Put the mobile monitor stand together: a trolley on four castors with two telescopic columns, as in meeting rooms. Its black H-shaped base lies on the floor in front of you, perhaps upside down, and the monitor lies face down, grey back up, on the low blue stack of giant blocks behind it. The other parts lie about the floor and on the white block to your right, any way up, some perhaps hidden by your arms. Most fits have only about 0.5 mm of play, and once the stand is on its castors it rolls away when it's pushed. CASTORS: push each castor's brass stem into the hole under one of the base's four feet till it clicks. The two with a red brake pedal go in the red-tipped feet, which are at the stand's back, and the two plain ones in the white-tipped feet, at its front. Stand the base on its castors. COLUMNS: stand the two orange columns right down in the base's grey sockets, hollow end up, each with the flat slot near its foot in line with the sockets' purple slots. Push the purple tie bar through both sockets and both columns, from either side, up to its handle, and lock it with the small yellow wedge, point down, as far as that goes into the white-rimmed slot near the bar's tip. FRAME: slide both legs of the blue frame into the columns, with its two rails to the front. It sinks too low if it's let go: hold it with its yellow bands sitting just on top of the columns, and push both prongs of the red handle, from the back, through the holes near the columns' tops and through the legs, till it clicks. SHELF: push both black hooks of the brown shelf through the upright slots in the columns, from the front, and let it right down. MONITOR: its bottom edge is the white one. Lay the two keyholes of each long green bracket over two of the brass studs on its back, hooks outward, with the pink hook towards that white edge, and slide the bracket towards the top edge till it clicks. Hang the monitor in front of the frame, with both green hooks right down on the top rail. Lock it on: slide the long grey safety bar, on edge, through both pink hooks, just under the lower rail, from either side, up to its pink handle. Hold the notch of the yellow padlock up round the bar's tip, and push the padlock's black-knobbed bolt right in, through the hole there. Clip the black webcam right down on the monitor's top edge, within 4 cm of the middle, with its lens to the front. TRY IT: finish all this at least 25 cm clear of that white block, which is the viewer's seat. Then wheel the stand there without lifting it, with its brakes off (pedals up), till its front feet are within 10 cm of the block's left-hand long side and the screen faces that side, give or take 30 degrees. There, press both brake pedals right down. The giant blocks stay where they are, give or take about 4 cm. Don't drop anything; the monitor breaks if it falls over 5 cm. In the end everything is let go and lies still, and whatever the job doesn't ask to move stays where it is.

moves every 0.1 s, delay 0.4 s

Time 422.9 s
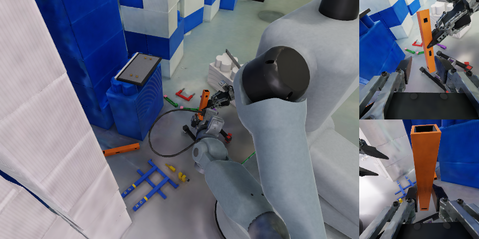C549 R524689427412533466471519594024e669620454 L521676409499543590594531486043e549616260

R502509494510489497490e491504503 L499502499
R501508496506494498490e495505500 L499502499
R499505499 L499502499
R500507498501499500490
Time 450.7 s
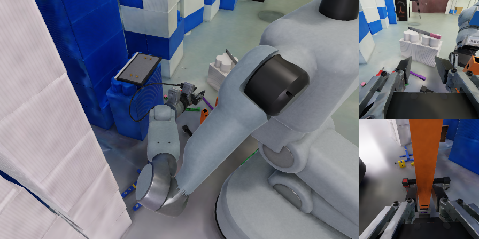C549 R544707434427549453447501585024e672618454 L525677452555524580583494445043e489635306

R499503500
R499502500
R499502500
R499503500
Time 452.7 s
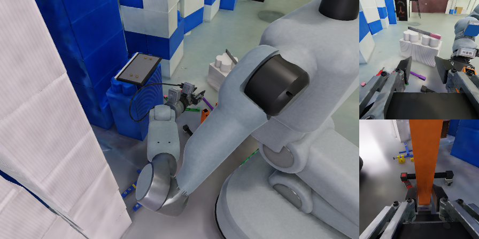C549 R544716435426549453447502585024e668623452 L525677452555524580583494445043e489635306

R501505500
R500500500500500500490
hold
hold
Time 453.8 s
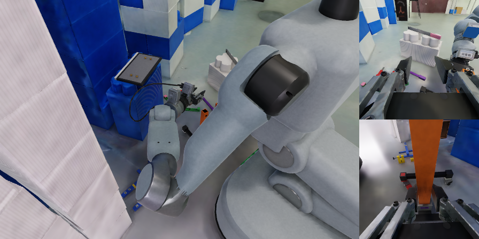C549 R544717434426548453447501585025e667624452 L525677452555524580583494445043e489635306

hold
hold
R511494508
R522487515500501500500
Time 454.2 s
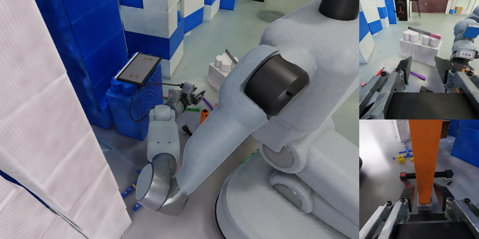C549 R544717434426548453447501585038e669622452 L525677452555524580583494445043e489635306

R521493519500507498500
R513499515499511497500
R507506511499515497500
R504511514499518496500
R504513510498518496500
R503512511499518496500
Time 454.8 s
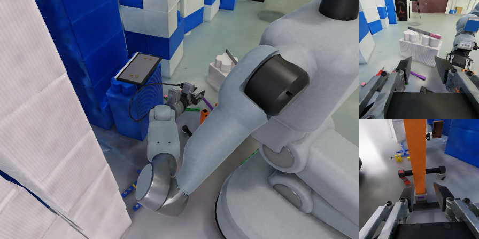C549 R550714441423549459455503589038e673617452 L525677452555524580583494445043e489635306

R503513512499518496500
R502512511498518496500e508507482
R501512511498519496508e507510480
R501511511498519497508
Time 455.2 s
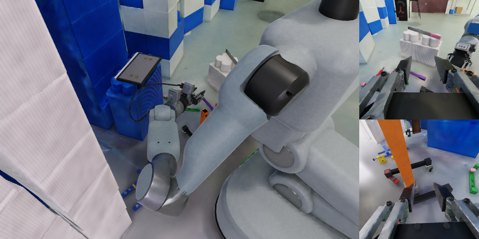C549 R551719448418553481481505598038e678616448 L525677452555524580583494445043e489635306

R501511511498519496506
R501512512498519496500
R499511511499519497500
R501512512499519496500
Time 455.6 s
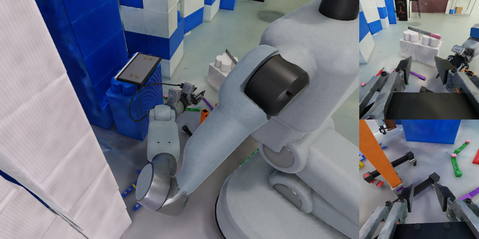C549 R552724455419558503509507599044e680619442 L525677452555524580583494445043e489635306

R501512511498518497500
R500511512498518497500
R501513513499519496500e490523472
R501512513499519496500e487524470
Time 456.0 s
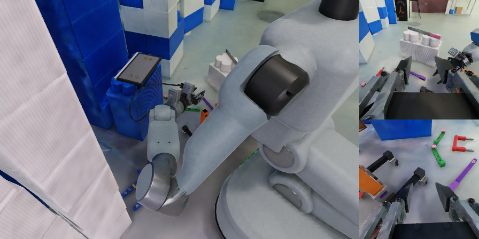C549 R553729461427563524537507593045e679624435 L525677452555524580583494445043e489635306

R502513513498520496500
R503513515499520496500
R501512513499517497500
R500510512499515498500
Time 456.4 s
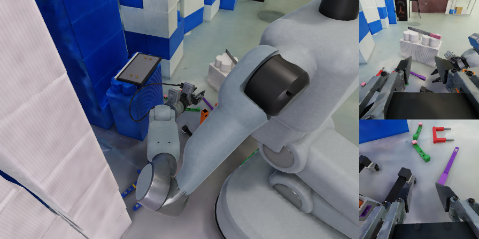C549 R553734467439567542561506579045e675633426 L525677452555524580583494445043e489635306

R501508511499512498500
R500505505499507499500
R501504506500506499500
R501505506500507498500
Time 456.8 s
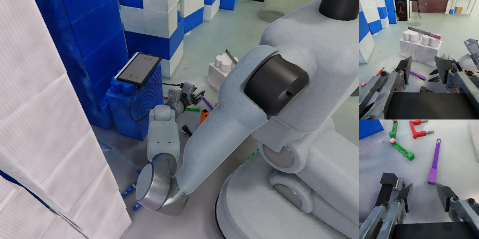C549 R555738473455571554579503561045e668641417 L525677452555524580583494445043e489635306

R499505506500507498500
R500504506500507499500
R501505507499508499500
R500504505499506499500
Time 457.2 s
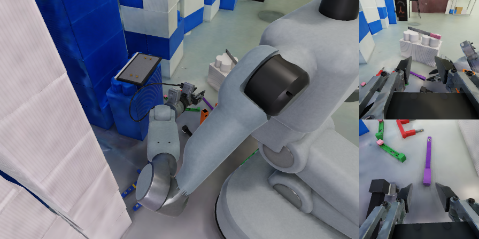C549 R555740475462572558585502553045e663644414 L525677452555524580583494445043e489635306

R499501502
hold
hold
hold
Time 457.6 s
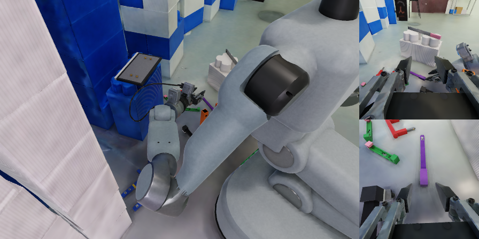C549 R555742477469573561590501545045e659647412 L525677452555524580583494445043e489635306

R498508506
R496513510
R496510511
R497508509
R496508507
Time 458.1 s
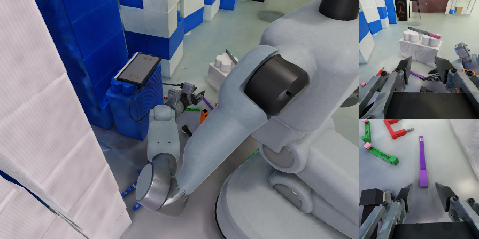C549 R555743477470573561590501544045e658648412 L525677452555524580583494445043e489635306

R496508507
R497505504
R498504504
R496505504
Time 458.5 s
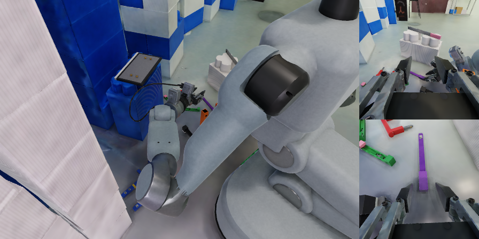C549 R554747481470573561590500544045e655649413 L525677452555524580583494445043e489635306

R496505505
R496505504
R497504503
R498502501500500500460
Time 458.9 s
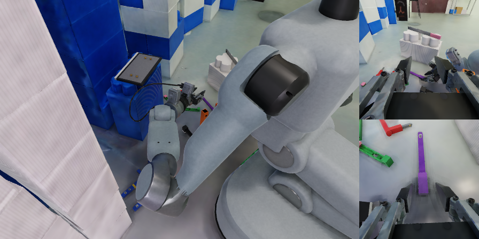C549 R553749483470573561590500544045e653650414 L525677452555524580583494445043e489635306

R499500500500500500460
R498500499500500500466
R499500499500500500483
R498500500500500501483
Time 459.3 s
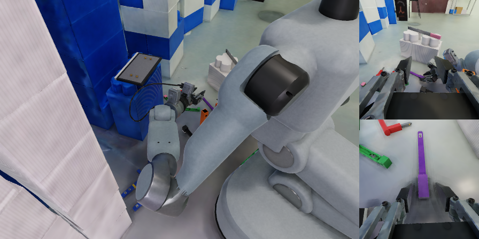C549 R553750484470573561590500544034e651650414 L525677452555524580583494445043e489635306

R499500500500500501483
hold
hold
hold
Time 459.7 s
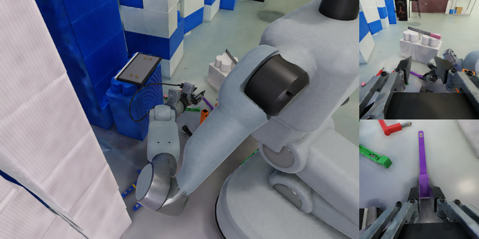C549 R552750484470573561590500544018e651650414 L525677452555524580583494445043e488634305

hold
R500490499500499500490 L492501488501499504500
R501480499 L484502475502499508500
R500475501501498500490 L481503471502499509500
R503481499502494501490 L484506472502500508500
R507487497502491502490 L485510471500501508500
R510492495502491502490 L486513473499500507500
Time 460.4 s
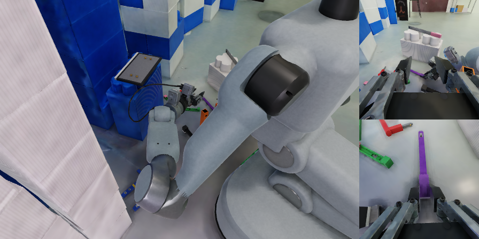C549 R553747484470574561590501544018e654649415 L522678447553526581584499445043e488632302

R508493494502489502490 L489517477498501505500
R509495493503487502490 L493524476496502503500
R512497495503487502490 L492525478495501502500
R511499493502487502490 L495529480493501501512
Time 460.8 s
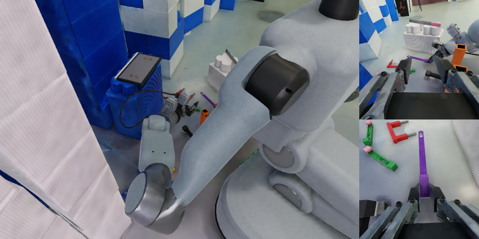C549 R555741483462571559585502553018e662645418 L515682436550532581583510445043e485625293

R511498494502487501490e519484508 L498532481493502500512
R512498494502487501490 L499533482493503500509
R512497495502487501490 L501533486492504501500
R513498496503487501490 L502534489492505501500
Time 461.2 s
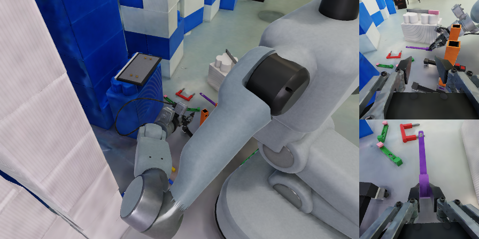C549 R558740481448567553573503568018e670638422 L512691428550538578582509443046e485622290

R512499495502488501490 L503530491493505501500e504512511
R514500493502485500490 L506532493492507504500e503513515
R515498494503482500490 L509533497491510506500
R512500498502489499490 L507518500494507504500
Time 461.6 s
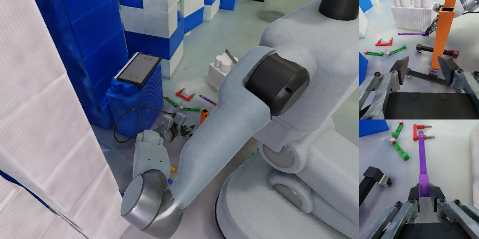C549 R562738478437564544559502581018e677631427 L513705421554547569578503437055e485624293

R511500497502489499490 L509514504495507505500
R510497492502483501490 L514520504494511508500
R518498496502481499490 L520518510494513508500
R518498497502481498490 L519518510493513509500
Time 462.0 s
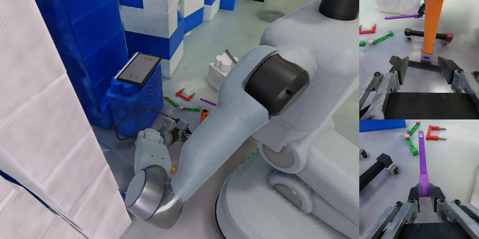C549 R567738476430563533542500591018e681624433 L516716418558558558570500429055e485628300

R516497496502481499490 L511509508497508505500
R516497496502481499490 L505501505
R516498497502481498490
R516497498501481497490
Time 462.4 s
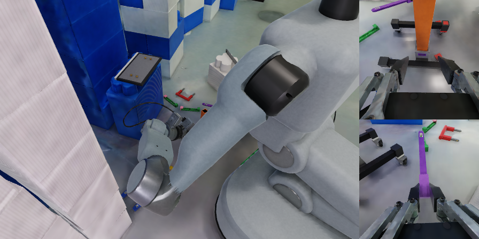C549 R572736471423563514516499599018e682618438 L522725420558570541557501418055e484631307

R515497497501481497490
R515497498502481497490e496497508
R515497497501481496490e495499507
R514496498500482496490
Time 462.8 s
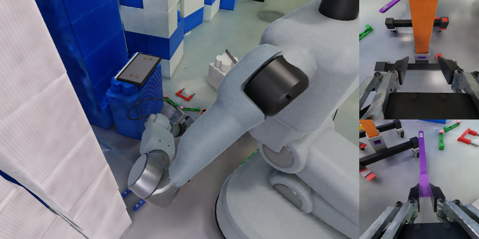C549 R579735468424564492488498599018e682614444 L523725421558571540555501417055e484632311

R506497503501490498490
R505498501501491498490
R508499493500487497490
R504498499501491498490
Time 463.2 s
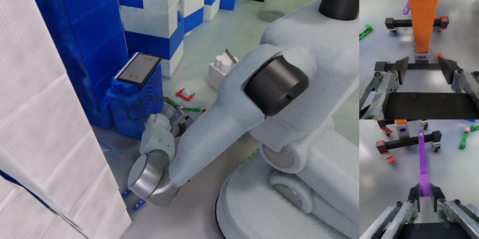C549 R585734464432568471460499592018e680613448 L523725421558571540555501417055e483632311

R497499501501497499490
R495500496
R493499494
R492499494500498500490
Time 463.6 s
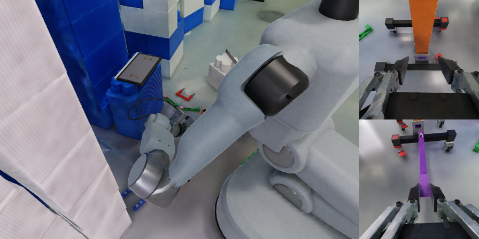C549 R588733463439570463448500586018e679613450 L523725421558571540555501417055e484632311

R493500494
R493499496
R496499498
R498500499
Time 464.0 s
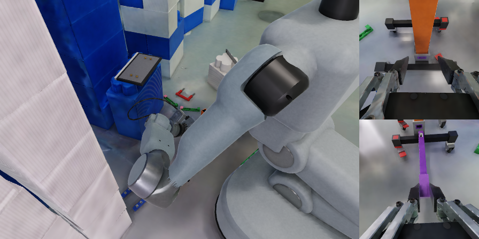C549 R586733462440571462447500585018e678613451 L523725421559571540555501417055e484632311

R498500500
hold
L505506505
L510511508499500500500
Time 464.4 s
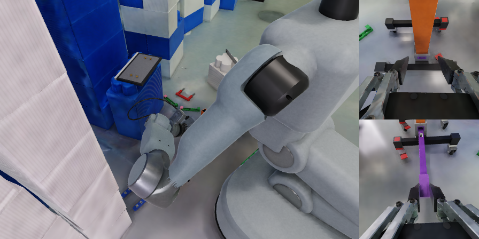C549 R585733461440571462447500585018e678613451 L523725421559571540555501417055e484633312

L509510507
L505509505
L504509504
L505509504
L503506502
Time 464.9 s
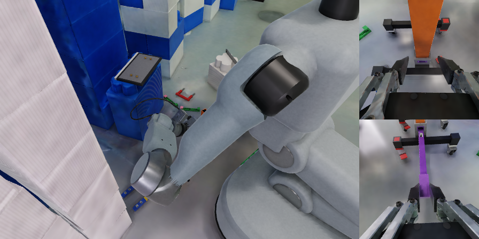C549 R585733461440571462446500584018e678614451 L526728423559571539555500416055e485635314

L502505502
L503505502
L504506503
L504506503
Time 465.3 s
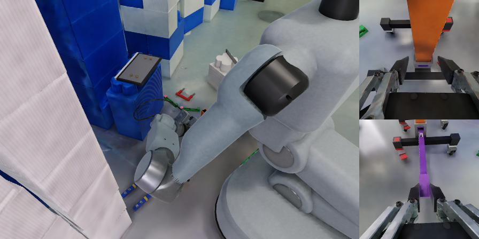C549 R584733461440571462446500584018e677614451 L528731425559571539555500416055e486636316

L502504502
L500502500500500500460
L499501500500500500460
L499501500500500500460
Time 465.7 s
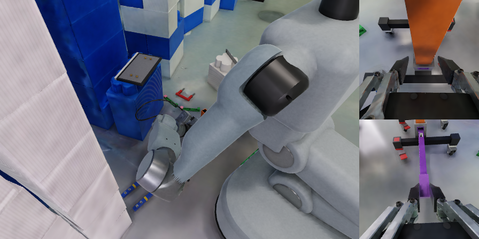C549 R584733461440571462446500584018e677614451 L530733426559571539555500417055e487637317

L499500500500500500466
L499500500500500500466
L500500500500500500466
hold
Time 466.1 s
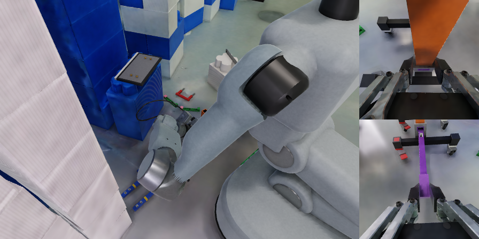C549 R584733461440571462446500584018e677614451 L530733426559571539555500416034e488638318

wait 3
R499500499
R497499499
R496499498
R496499498
R497500498
R498500498
R498500499
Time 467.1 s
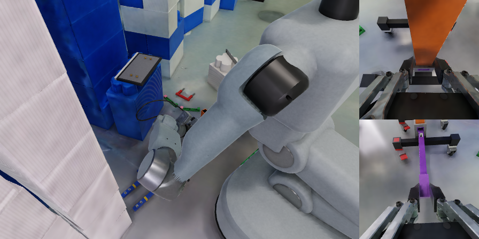C549 R583733460440571462446500584018e677614451 L530733426559571539555500416034e488638318

R499500499
R498500498
R498500498
R496500497
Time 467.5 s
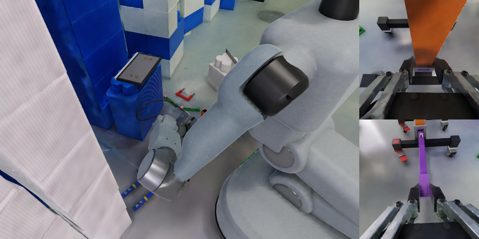C549 R582733460440571462446500584018e677614451 L530733426559571539555500416034e488638318

R495499496500499499490
R495499497
R495499497
R495499496
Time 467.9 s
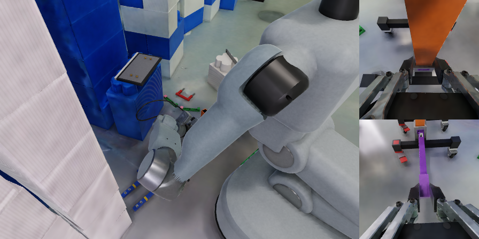C549 R582733459440571462446500584018e677614451 L530733426559571539555500416034e488638318

R495499496
R494499496501500499490
R494499496
R495499496
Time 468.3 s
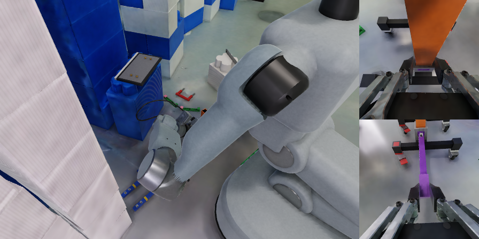C549 R579733458441571462446501584018e677615451 L530733426559571539555500416034e488638318

R495499497
R494500496
R494500496
R495500496
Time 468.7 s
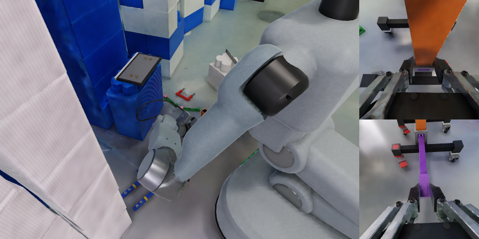C549 R577732456442572462446500584018e676615451 L530733426559571539555500416034e488638318

R494500496
R495500497
R495500496
R494500496
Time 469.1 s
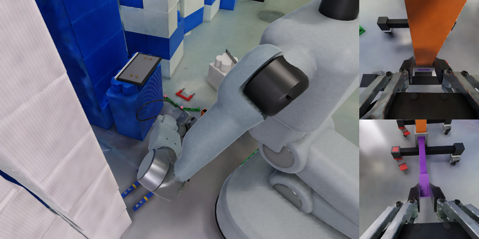C549 R575732455442572462446500584018e676616451 L530733426559571539555500416034e488638318

R494500496
R495500496
R495500496
R495500496
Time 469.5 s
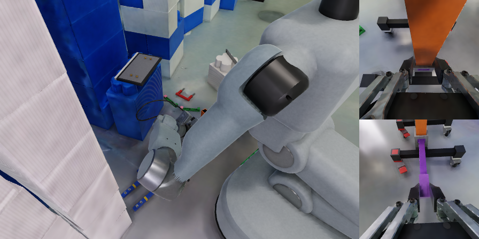C549 R573733453442572462446500584018e675617450 L530733426559571539555500416034e488638318

R495500497
R494500496
R494500496
R495500496
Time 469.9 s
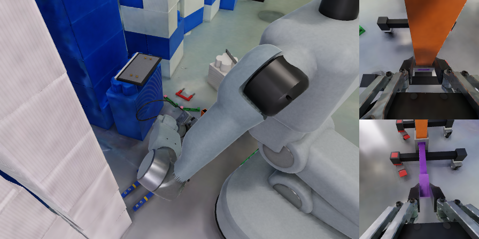C549 R571733452442572462446500584018e675618450 L530733426559571539555500416034e488638318

R495500497
R495500497
R494500496
R494500496
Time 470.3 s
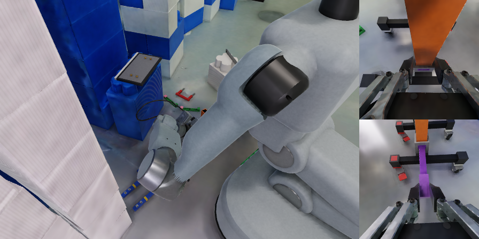C549 R569733451442572462446500584018e674619450 L530733426559571539555500416034e488638318

R495500497
R496500497
R496500497
R496500497
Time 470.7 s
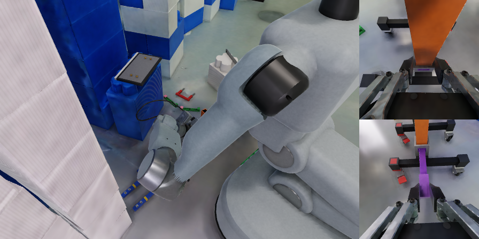C549 R566733449442572462446500584018e673620450 L530733426559571539555500416034e488638318

R496500497
R495500497
R494500496
R495500497e499506495
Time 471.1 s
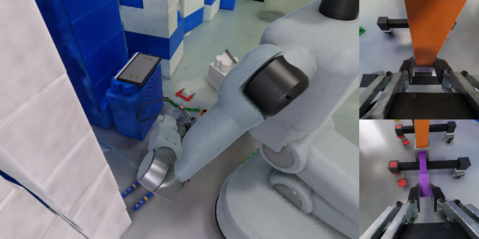C549 R565733448442572462446500584018e673621450 L530733426559571539555500416034e488638318

R494500496e499506495
R494499495
R495499496
R494499496499500501490
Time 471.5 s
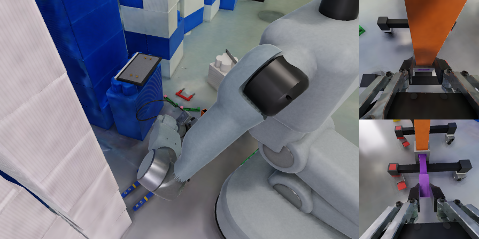C549 R563733447442572462446500584018e672622449 L530733426559571539555500416034e488638318

R493499495
R494499496
R494499496
R493499496
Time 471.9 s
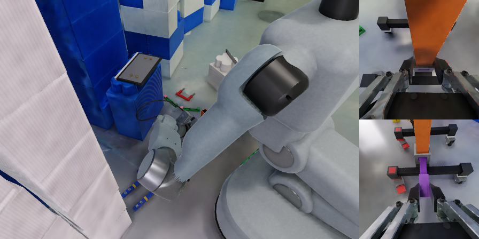C549 R561733445442572462446501584018e671623448 L530733426559571539555500416034e488638318

R494499496
R494499496
R493499496
R494499496499500501490
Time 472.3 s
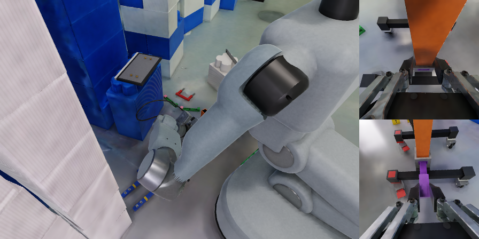C549 R558733444442572462446501584018e670625448 L530733426559571539555500416034e488638318

R494499496
R493499496
R494499496
R494499496
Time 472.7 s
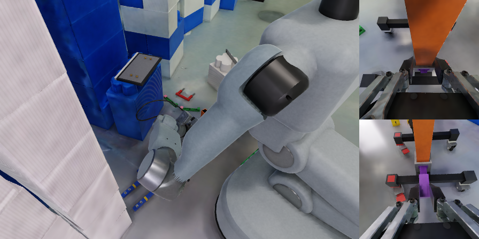C549 R556733443442572462446501584018e669626447 L530733426559571539555500416034e488638318

R493499496
R495499497
R496499498
R496499498
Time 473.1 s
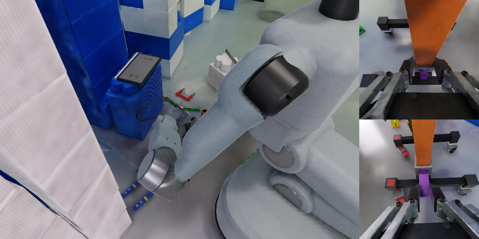C549 R554733441441571461446501584018e668627447 L530733426559571539555500416034e488638318

R496499498
R497499498
R496499497
R495499497
